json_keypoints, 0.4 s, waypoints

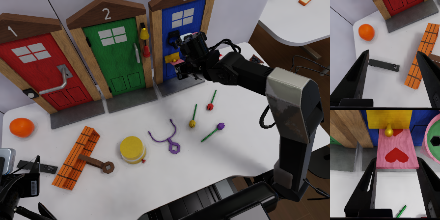R 481 -145 169, 74 6 -67, 8 -100 1, 44. L 269 340 268, 86 2 -51, -21 -90 -39, 62. Camera 66 70 677, 46 -16 -88, -34 -94 0
{"right": {"points": [392.0, -151.8, 249.4, 478.6, -113.3, 169.2, 483.8, -177.0, 169.7]}, "left": {"points": [166.1, 337.1, 328.7, 260.9, 302.9, 251.8, 277.8, 376.8, 283.7]}}

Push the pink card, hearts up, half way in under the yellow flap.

{"right": {"points": [368.8, -156.5, 212.1, 475.5, -139.9, 158.9, 476.8, -159.9, 159.1]}, "left": {"points": [165.9, 336.4, 329.6, 260.2, 302.1, 251.9, 277.6, 376.1, 284.2]}}
